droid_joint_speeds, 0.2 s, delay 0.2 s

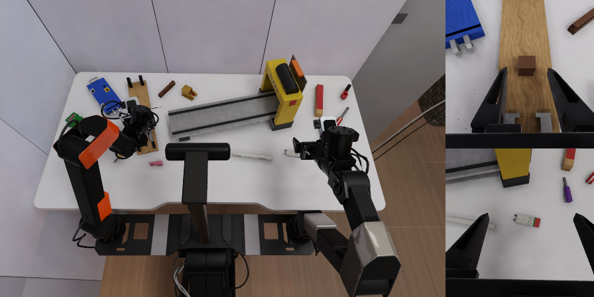R joints 2 54 -47 28 0 0, 217 -323 190, 79 2 -62, 3 -100 0, 97. L joints -24 109 -33 -44 31 -21, 410 254 41, 84 20 -51, 25 -97 3, 46. Camera -178 -37 896, 46 -2 -89, -1 -100 2

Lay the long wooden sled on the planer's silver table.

[0.00, 0.00, 0.00, 0.00, 0.00, 0.00, 0.00, 0.03, 0.11, -0.05, -0.10, 0.02, 0.04, 0.62]
